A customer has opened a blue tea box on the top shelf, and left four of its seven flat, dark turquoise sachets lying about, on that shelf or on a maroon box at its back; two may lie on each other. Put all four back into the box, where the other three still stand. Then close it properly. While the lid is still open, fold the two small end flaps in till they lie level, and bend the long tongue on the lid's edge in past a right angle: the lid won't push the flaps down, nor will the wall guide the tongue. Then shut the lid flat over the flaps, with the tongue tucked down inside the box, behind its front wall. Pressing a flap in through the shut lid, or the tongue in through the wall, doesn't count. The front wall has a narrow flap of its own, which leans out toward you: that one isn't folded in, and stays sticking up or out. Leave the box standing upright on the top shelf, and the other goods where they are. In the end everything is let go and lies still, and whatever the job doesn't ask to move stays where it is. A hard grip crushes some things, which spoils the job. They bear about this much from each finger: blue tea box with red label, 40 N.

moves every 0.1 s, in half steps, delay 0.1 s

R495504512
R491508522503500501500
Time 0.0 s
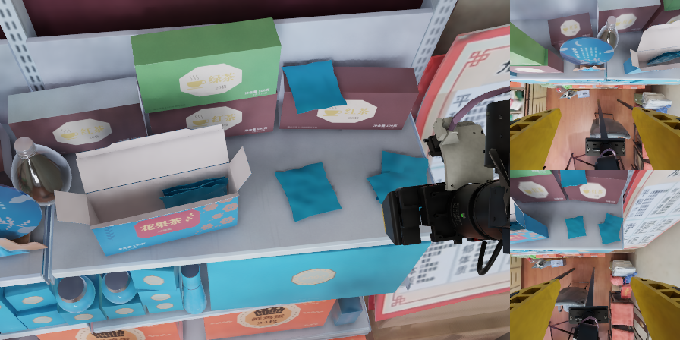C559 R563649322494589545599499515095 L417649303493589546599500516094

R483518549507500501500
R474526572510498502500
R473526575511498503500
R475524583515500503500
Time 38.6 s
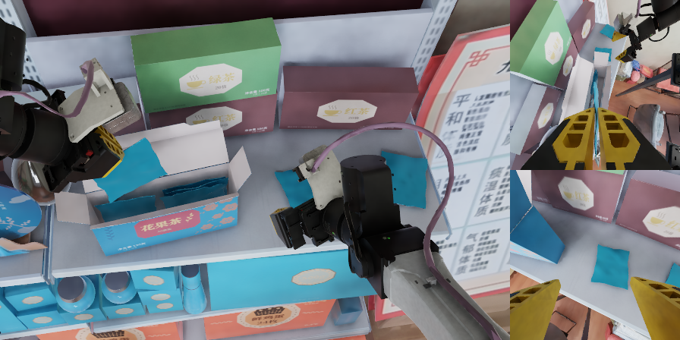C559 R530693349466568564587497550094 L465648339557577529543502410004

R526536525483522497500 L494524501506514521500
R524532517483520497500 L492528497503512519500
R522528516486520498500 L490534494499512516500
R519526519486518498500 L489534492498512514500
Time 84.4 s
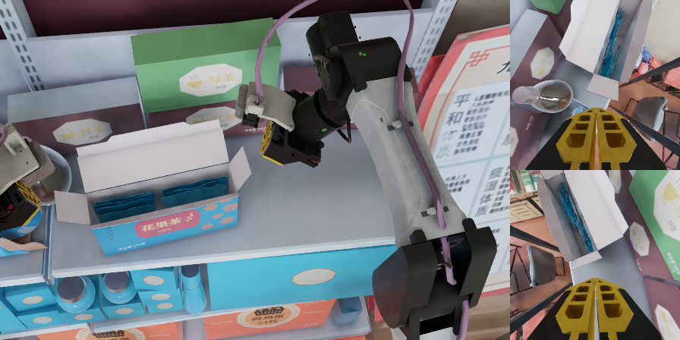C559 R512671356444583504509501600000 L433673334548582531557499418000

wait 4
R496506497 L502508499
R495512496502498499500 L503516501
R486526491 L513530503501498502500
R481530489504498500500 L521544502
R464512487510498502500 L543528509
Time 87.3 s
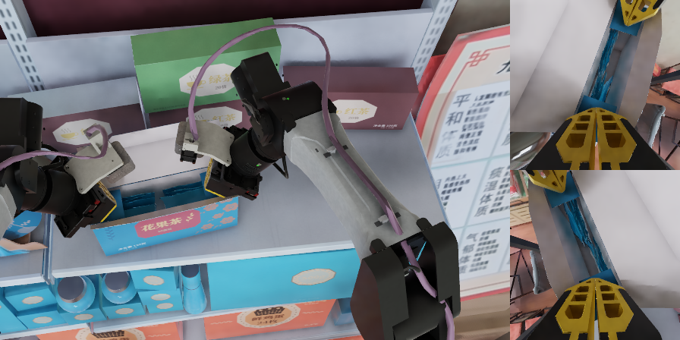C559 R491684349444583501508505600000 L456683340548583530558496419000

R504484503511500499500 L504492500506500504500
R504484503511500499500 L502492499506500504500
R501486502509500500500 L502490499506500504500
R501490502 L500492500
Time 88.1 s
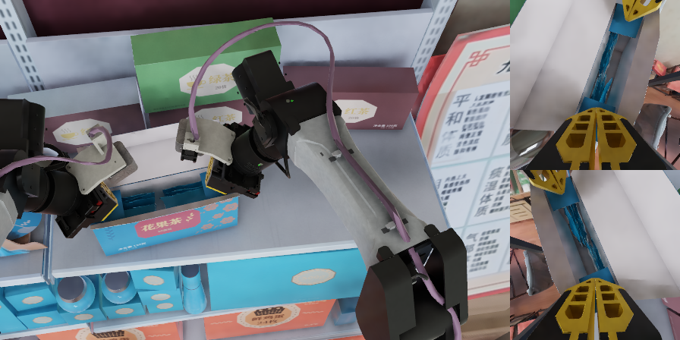C559 R492682349444583505509500600000 L456682340546583533558500418000

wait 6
R504494500 L499500498
R508484503 L499498498
R520468503497502504500 L496490497
R530450505497504508500 L491482496
R538456499487514518514 L488470495
R544466493478520527507 L488456495
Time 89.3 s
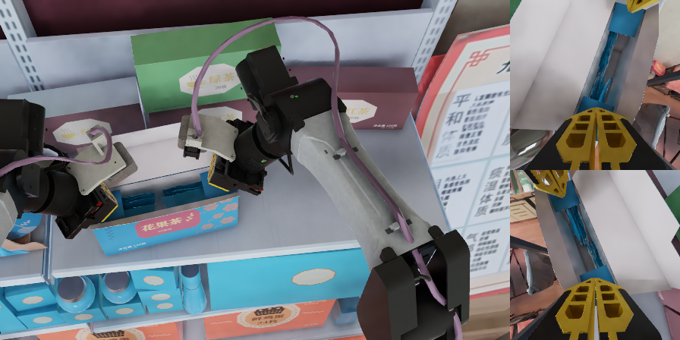C559 R494679350443582506509500600003 L456682340546583532558499418000

R538472487470526533516 L495448503503492496500
R527476491468528539512 L502448508503486496500
R513478500467528541527 L511448512501478497500
R505478506468528543519 L517440516503474496500
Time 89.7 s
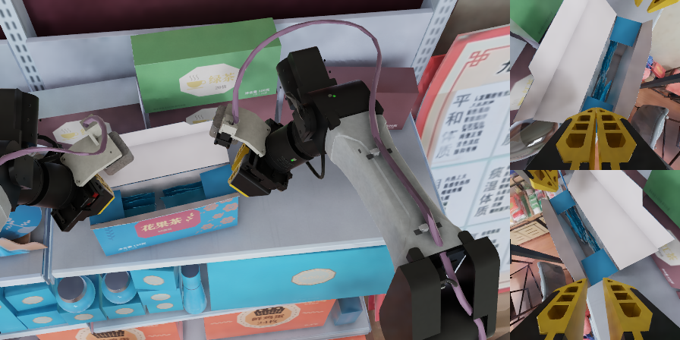C559 R501678349435576504522514597025 L456676341545582534561499421000

R499476516469528545528 L523436519504472498500
R497474520469528545519 L523436519504470498500
R490470528469528545528 L520436521505468497500
R488468533470528547519 L517438520505466497500
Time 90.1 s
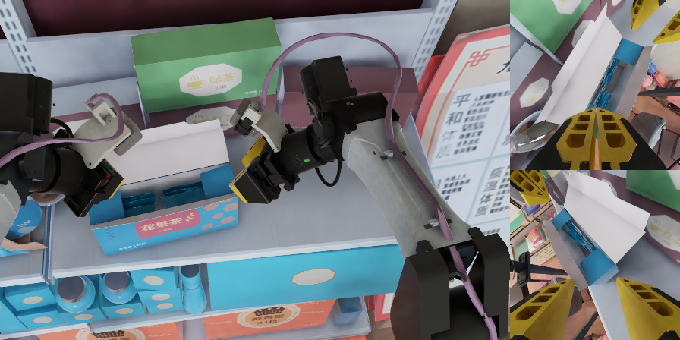C559 R503679351423564503532533589062 L460669344542582540570500428000

R481466541470528547514 L517440520504464498500
R479468547468526548505 L519436524505464497500
R473464557468524548500 L517438525505466497500
R469466563468524548500 L515448526502466499500
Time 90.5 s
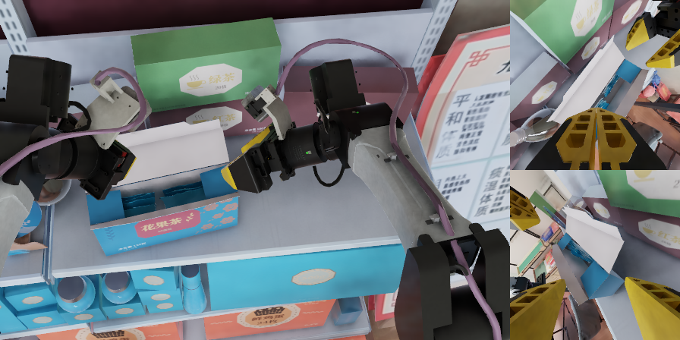C559 R500676356414550508537552577080 L464661347536580548579500439000

R476482550474516536500 L506474520497474499500
R483498533481510523500 L500498513496482500500
R483506520487504514500 L491516505494488501500
R480510513491500509500 L493518504495492503500
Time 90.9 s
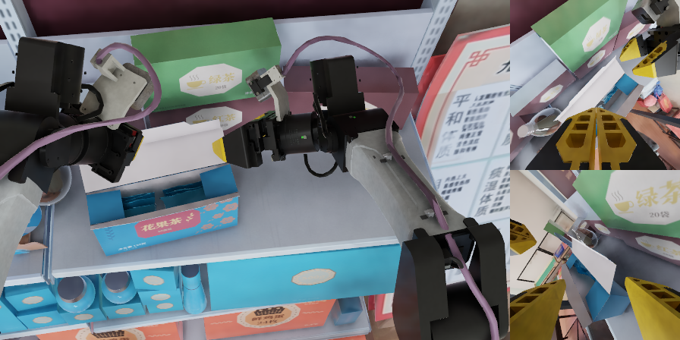C559 R497672362408537512535564568080 L467654349532578553585500448000

R466518513493500508500 L496518505495494503500
R450526512494498505500 L496518505
R446526508496498505500 L498518505
R454522508 L498518505
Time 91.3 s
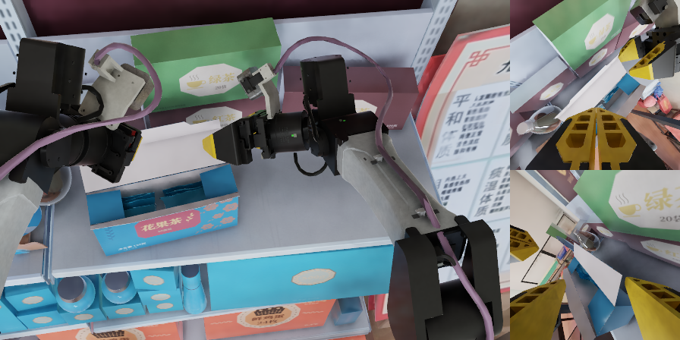C559 R492673362407535511533566568080 L466655349531579553587500450000

R478508505501502502500 L498518505
R495498503506502499500 L498516505
R505496493519498497500 L499518507
R510488484534492496500 L500512509
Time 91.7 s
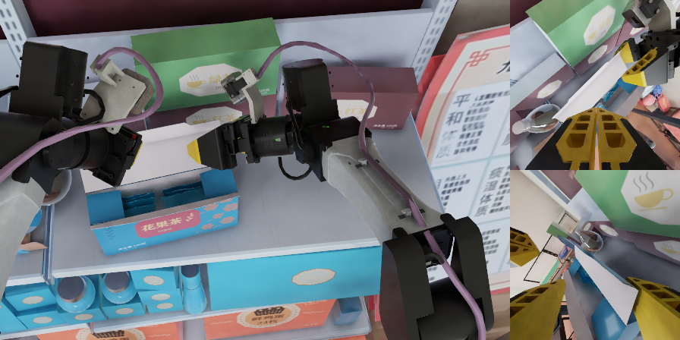C559 R488674361407535510532566568080 L466657349530580551587499450000

R510482477546486497500 L500514509
R511472474555484497500 L500514509
R511476474557484498500 L500514509
R510482472557484498500 L500508509509500500500
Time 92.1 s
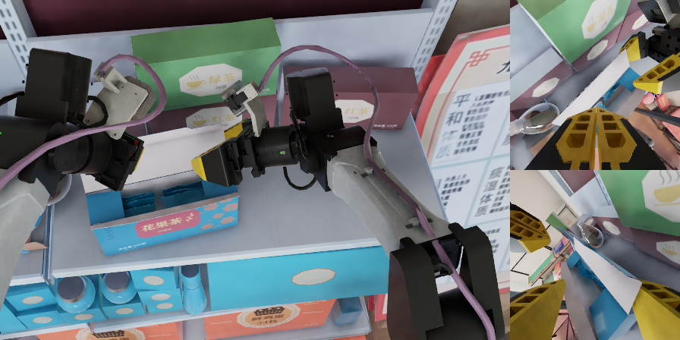C559 R489674356407536510529554579080 L466662349530582549587498450000

R506484486544488498500 L500500509509500500500
R504482498531492500500 L500490509511500499500
R501482506521496501500 L502484508513500500500
R501484506514498502500 L501492506512500501500
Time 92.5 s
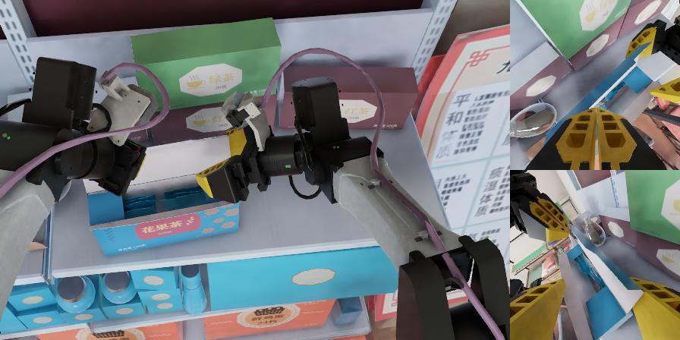C559 R491674352407536510524539589080 L466666349530582549587498450000

R501484506510500502500 L501500502509500500500
R501484506508500503500 L501502502511500499500
R501484506507500501500 L501504502512500501500
R500486504505500502500 L502502504512500501500
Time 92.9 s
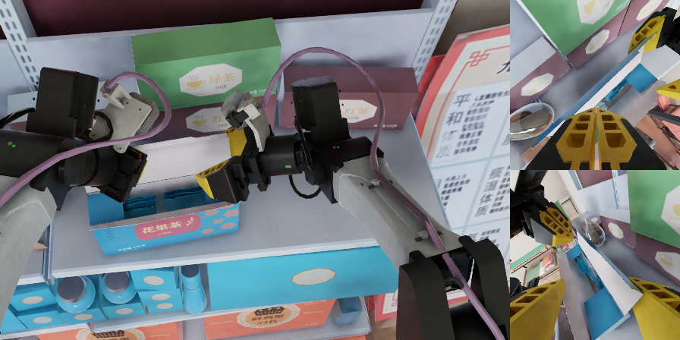C559 R491674353407535510524537590080 L466670348530583548587497450000

R500488504 L504498507513500500500
R500490504 L504498507513500500500
R500492504 L503490505513500500500
R499494503 L502482508513498500500
